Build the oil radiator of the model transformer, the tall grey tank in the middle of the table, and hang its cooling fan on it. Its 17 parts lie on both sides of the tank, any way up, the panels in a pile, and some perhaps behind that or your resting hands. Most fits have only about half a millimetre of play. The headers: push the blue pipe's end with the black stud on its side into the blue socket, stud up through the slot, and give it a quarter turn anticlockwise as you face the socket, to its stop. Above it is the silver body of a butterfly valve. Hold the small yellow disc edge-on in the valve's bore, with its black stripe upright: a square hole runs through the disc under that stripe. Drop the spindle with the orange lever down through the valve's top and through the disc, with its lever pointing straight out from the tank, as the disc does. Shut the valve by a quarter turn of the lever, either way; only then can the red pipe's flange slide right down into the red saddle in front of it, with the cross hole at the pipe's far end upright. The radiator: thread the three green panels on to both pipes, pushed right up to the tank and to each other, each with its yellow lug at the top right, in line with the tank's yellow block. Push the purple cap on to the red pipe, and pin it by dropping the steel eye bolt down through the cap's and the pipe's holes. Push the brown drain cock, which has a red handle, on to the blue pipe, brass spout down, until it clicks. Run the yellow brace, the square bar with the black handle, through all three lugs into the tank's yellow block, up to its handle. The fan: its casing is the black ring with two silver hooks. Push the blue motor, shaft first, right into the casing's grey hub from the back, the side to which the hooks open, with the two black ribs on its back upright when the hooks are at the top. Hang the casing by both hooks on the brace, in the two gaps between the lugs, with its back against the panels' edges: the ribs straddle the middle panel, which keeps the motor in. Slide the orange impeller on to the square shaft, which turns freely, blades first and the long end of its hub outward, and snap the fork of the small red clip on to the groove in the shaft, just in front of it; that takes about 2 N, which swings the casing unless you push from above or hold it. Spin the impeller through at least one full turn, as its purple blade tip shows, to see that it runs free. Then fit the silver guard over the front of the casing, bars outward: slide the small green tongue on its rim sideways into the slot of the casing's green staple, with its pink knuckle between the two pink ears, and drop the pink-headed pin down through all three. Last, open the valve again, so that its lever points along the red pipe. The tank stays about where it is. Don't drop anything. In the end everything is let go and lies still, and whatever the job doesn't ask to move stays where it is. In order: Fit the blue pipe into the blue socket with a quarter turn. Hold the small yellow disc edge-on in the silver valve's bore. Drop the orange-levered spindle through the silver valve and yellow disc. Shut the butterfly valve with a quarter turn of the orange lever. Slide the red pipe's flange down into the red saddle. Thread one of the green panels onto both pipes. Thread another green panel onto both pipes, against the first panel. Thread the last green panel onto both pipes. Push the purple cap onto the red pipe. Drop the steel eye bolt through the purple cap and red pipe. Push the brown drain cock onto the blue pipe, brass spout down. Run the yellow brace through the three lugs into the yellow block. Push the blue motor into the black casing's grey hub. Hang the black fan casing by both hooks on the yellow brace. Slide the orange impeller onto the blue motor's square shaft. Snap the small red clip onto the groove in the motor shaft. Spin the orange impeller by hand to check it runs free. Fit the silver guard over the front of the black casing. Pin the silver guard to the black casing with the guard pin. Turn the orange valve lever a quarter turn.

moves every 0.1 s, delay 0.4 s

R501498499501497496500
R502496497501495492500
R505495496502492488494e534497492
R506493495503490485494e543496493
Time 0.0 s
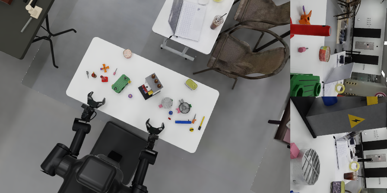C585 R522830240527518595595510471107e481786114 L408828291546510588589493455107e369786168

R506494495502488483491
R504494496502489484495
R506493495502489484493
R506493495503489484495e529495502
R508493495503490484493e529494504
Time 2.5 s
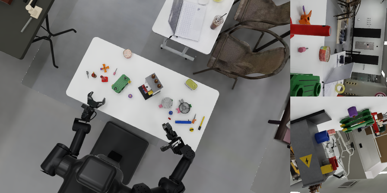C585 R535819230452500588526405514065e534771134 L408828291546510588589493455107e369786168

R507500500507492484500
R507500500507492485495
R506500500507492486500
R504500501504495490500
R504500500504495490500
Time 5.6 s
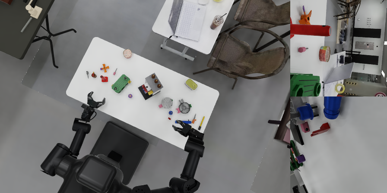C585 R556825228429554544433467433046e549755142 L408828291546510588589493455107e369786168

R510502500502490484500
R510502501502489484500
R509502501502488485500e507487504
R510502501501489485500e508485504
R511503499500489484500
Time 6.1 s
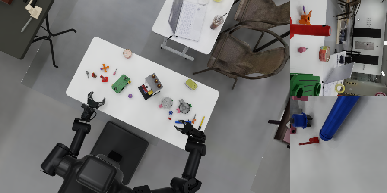C585 R561827228439571535442489419046e550752143 L408828291546510588589493455107e369786168

R510502500500489484500
R509502500499489484500
R509502501499489484500
R509502501499489485500e507484505
R510502501499489485500e510474508
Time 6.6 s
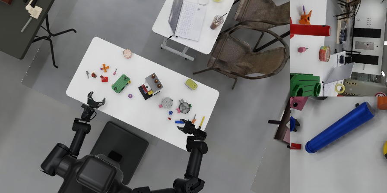C585 R566829228456586525459505409046e553747144 L408828291546510588589493455107e369786168

R512501499498489484500
R508499499498493489500
R507499500499494491500
R508501500499493490500
R509500499498493489500
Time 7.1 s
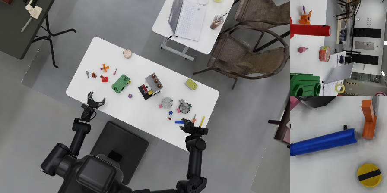C585 R571831228477596517480513403046e556740146 L408828291546510588589493455107e369786168

R508500501499493489500
R507500501499493490500
R505499500499496494500
R503498500
hold
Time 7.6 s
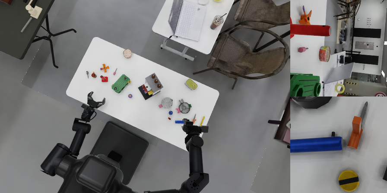C585 R575831228493599514493513401046e558730150 L408828291546510588589493455107e369786168

hold
hold
R500505501
R499511501
R498517500501501501500
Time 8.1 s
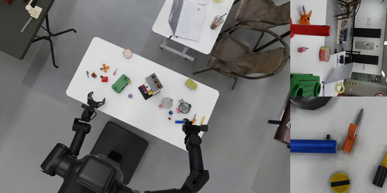C585 R576831228499599513499513401046e558725153 L408828291546510588589493455107e369786168

R497521500e496501516
R498520500e495499519
R501515500
R502510500500501499500
R499510499
R499509500e496497514
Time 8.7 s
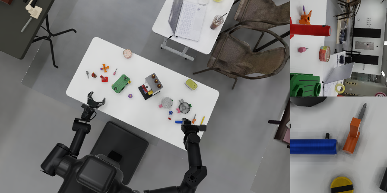C585 R575838229498599515497515401046e557727157 L408828291546510588589493455107e369786168

R499509501e495495518
R503506500
R502506500
R500507500
R499507500e495499512
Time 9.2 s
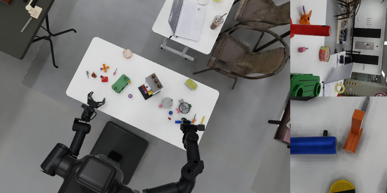C585 R575843229498599515496515401046e556728162 L408828291546510588589493455107e369786168

R499504500500500501466e496497511
R502500499499499499466
R502500499499500500477
R500501500500500500490
R500500500500500500490
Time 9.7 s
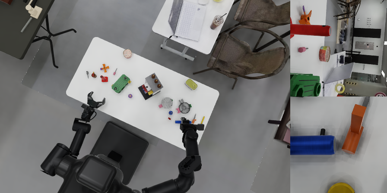C585 R575847230499599515497515401041e554728167 L408828291546510588589493455107e369786168

R500500500500500500490
R500501499
R500500499
R500500500
hold
R500491500 L508494493501505501491
R500482500 L515487487501509503491
R497474503500504505490 L523480479502514504477e464488497
R494471504499508510490 L528476474502518505482e454485502
R493479505499510512490e502493498 L529479472503519506474
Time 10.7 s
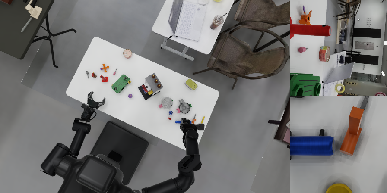C585 R575846229499599515497514401024e554727168 L409827291547510588588493454106e367785168

R492488506500510512490e500500501 L527481474504517504483
R496494503499507508490 L519487482502512502490e473489511
R494495503499508509490 L519487483503512502484e472490515
R491494504499510512490 L524485478506516503485
R494495502499507509490 L518488483505512502490
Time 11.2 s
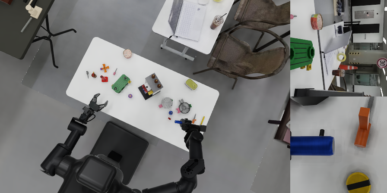C585 R572836230485598513484511402024e555722165 L421817281567510573574502432074e353781168

R495496502499507509490 L517489484505511502486
R492494503499510512490 L523486479506513503488
R494496502499508509490 L519488483505511502492
R495496502499507508490 L519488483504510502493
R493494503499508510490 L523487479505511503495
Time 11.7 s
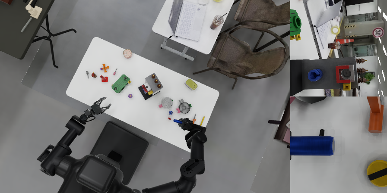C585 R568834230470594514469504405024e555725165 L431810272581508558557510418052e344777172

R494494503499508510490 L524486479506511503500
R494495502499507509490 L524487479506509505500
R494495502499507509490 L526487478506507507500
R493495502499508510490 L527486476506506507500
R497497502500506506490 L517491484503504504500
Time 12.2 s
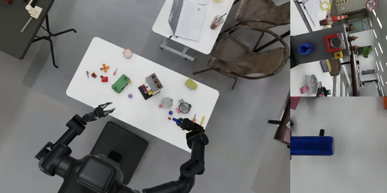C585 R563831231455588517455494411024e555728164 L441804262591508541539520410039e341776176

R496497502499506507490 L517492484504501506500
R493494503498508510490 L522493480507498510500
R493496502498508509490 L523489478506499508500
R491494503498509511490 L520491480504498507500
R490493503497511514490 L519492483505497508500
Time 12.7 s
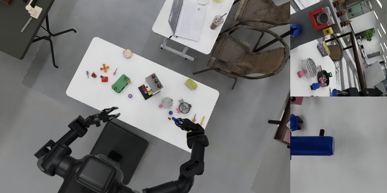C585 R560829232444580521447485417024e555731163 L452799253593515533527533410038e340775176

R489493503496511515490 L516492485504498505500
R489493502496511515490 L512493489502498503500
R489493503495512515490 L506497495
R489493503495512515490 L503497497
R489493503495511515490
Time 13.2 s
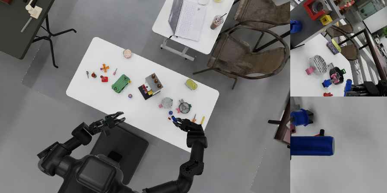C585 R555826233432568528438468428024e554733162 L462797244588527540524547415038e342776173

R489493503494511515490
R489493503494511515490
R488492503494510515490
R488493503494510515490
R489493503493510515490
